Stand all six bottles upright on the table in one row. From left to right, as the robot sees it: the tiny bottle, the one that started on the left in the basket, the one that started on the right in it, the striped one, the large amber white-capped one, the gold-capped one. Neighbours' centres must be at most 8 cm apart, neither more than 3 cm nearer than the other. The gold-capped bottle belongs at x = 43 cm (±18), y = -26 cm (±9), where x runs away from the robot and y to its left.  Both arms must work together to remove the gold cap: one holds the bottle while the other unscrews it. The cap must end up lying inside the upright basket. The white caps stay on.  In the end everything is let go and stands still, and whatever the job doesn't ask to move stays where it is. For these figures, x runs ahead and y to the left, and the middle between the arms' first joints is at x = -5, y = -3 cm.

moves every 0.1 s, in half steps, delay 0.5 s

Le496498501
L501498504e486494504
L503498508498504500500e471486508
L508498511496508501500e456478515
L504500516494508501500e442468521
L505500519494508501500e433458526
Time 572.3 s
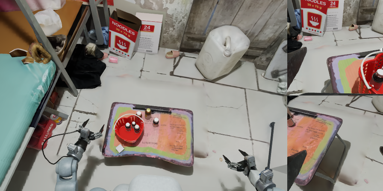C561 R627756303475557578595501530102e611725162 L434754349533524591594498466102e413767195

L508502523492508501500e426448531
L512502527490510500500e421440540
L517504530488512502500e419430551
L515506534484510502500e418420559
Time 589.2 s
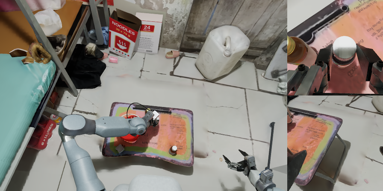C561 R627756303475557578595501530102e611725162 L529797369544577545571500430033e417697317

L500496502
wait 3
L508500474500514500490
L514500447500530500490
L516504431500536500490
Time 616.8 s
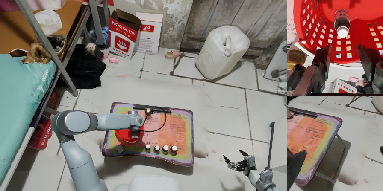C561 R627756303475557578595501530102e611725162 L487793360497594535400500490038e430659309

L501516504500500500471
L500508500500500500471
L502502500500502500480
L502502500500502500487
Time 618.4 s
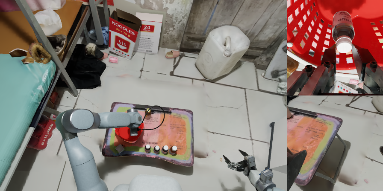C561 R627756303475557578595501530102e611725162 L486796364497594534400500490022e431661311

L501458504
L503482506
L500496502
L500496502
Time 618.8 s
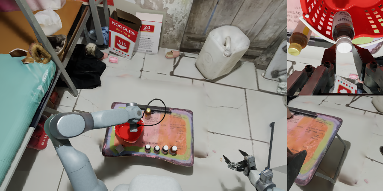C561 R627756303475557578595501530102e611725162 L486778364497594534400501490022e428651302

L500496502
L500496502
L502496502
hold
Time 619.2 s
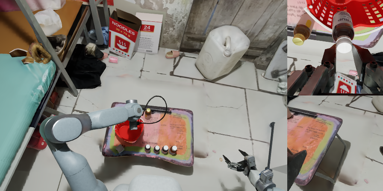C561 R627756303475557578595501530102e611725162 L486771365497594534400500491022e427647299

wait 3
L508500471500502500490
L514500443500504500490
L519502422498506500490
L519502422498506502490
L521502422500508502490
L513502452500506500490
L513502450498506500490e512482486
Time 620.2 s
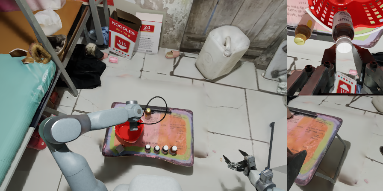C561 R627756303475557578595501530102e611725162 L487770362498594535400501491022e427646298

L515500439e516478483
L517504425500506502490
L512504448500506502490
L512502448498506500490
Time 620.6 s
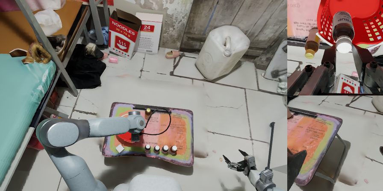C561 R627756303475557578595501530102e611725162 L491770348498594535400500495022e427643294

L515502437500506500490
L517504425500508500490
L510504448498506502490
L506532473500506502490
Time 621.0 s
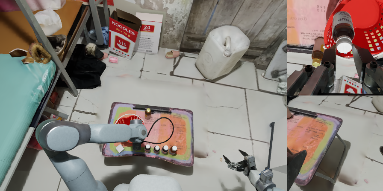C561 R627756303475557578595501530102e611725162 L494770337499594535400500497022e429640292

L504560485
L496578476496506503490
L495578482496506501490
L495578491498506500490e523554559
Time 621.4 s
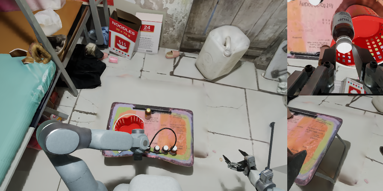C561 R627756303475557578595501530102e611725162 L497770325501594534400501501022e431639291

L493580491496504503490e521562560
L494582489496502503490
L497580494
L495556493
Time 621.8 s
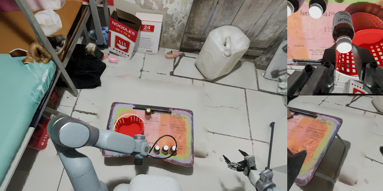C561 R627756303475557578595501530102e611725162 L498781323502593535400501504022e437642298

L495546495e493554533
L500548500e487562536
L499544494
L499530496
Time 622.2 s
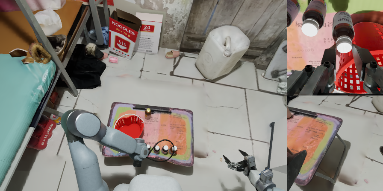C561 R627756303475557578595501530102e611725162 L498796322503594535400501507022e442653308

L497516496500502500515
L497508496500502500515e489516506
L497504496498500500512e486514504
L501504494
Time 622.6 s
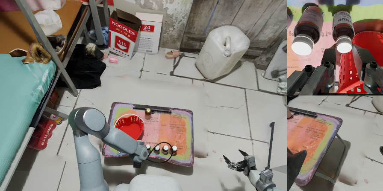C561 R627756303475557578595501530102e611725162 L498805322503594535400500507022e443663315

hold
L499502496
hold
L500478498
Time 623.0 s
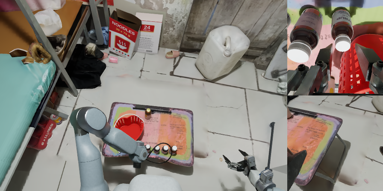C561 R627756303475557578595501530102e611725162 L498808322503594535400500508034e443666316

L500456498
L503422504499498494512
L502404502498496486512
L505390509497494482509e398444426
L508388511497492482500
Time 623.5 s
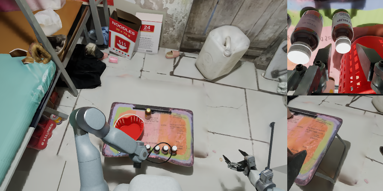C561 R627756303475557578595501530102e611725162 L497807322503594534400500507036e441666316

L525400543499492482500
L536418565497494482500
L538450579498492484500
L536476580500492488500
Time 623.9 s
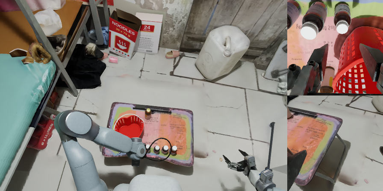C561 R627756303475557578595501530102e611725162 L497792321507595531400506505046e430657308

L535492572498494488500e517506516
L535496570496494488500e519508517
L529498572497492490500
L531500570496494488500
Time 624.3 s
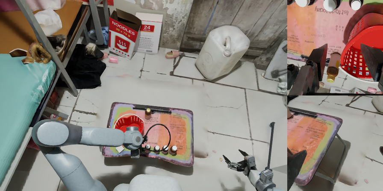C561 R627756303475557578595501530102e611725162 L502775329517594529402518500048e417652298

L535498570498494488500
L532500568498494488500
L531498558497496490500
L524498551497496492500e523508517
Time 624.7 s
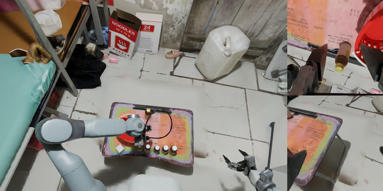C561 R627756303475557578595501530102e611725162 L509773343524593528403526495048e419654300

L523498543499496494500e520504513
L513500534499496496500
L510502527497498496500
L509498519
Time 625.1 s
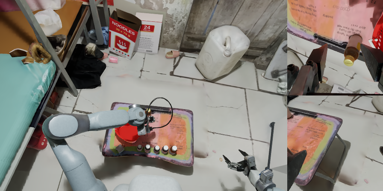C561 R627756303475557578595501530102e611725162 L516773355530592527406533491048e422658305

L508498515499498496500
L510498513
L508500513
L510498515500500498500
